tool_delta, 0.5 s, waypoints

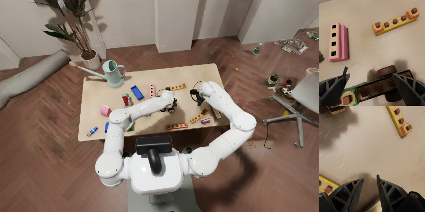R 269 1172 673, -7 95 29, 28 -26 92, 21. L 24 1187 672, -1 88 48, 99 9 -13, 71. Camera 1304, -2 89 46, 100 2 0

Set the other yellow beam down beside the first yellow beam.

R598556559480519560501 L537327552530517450501
